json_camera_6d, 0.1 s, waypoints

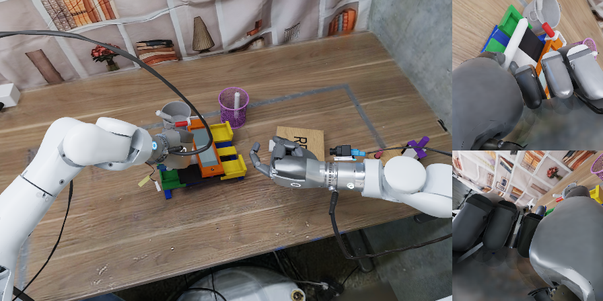R 92 -19 793, -40 -71 58, 92 -30 26, 35, tips -36 -147 228, -31 -188 228, -10 -145 131, 11 -149 125, 27 -153 115. L -150 19 893, -41 0 91, 90 -16 40, 12, tips -24 154 231, -25 174 231, -4 146 139, 19 148 135, 33 153 123. Camera 875, 0 -55 -83
{"right": {"position": [0.092, -0.019, 0.793], "rotation": [0.017, -0.633, -0.774, 0.918, -0.297, 0.263], "gripper": 0.035, "thumb": [-0.036, -0.147, 0.228], "index": [-0.031, -0.188, 0.228], "middle": [-0.010, -0.145, 0.131], "ring": [0.011, -0.149, 0.125], "little": [0.027, -0.153, 0.115]}, "left": {"position": [-0.150, 0.019, 0.893], "rotation": [-0.145, -0.987, -0.070, 0.901, -0.161, 0.402], "gripper": 0.012, "thumb": [-0.024, 0.154, 0.231], "index": [-0.025, 0.174, 0.231], "middle": [-0.004, 0.146, 0.139], "ring": [0.019, 0.148, 0.135], "little": [0.033, 0.153, 0.123]}}

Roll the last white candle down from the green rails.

{"right": {"position": [0.091, -0.019, 0.793], "rotation": [0.015, -0.629, -0.777, 0.915, -0.305, 0.264], "gripper": 0.036, "thumb": [-0.036, -0.148, 0.228], "index": [-0.031, -0.187, 0.228], "middle": [-0.010, -0.145, 0.131], "ring": [0.011, -0.149, 0.125], "little": [0.027, -0.153, 0.115]}, "left": {"position": [-0.150, 0.017, 0.894], "rotation": [-0.140, -0.987, -0.073, 0.900, -0.158, 0.407], "gripper": 0.000, "thumb": [-0.024, 0.154, 0.231], "index": [-0.025, 0.174, 0.231], "middle": [-0.004, 0.146, 0.139], "ring": [0.019, 0.148, 0.135], "little": [0.033, 0.153, 0.123]}}
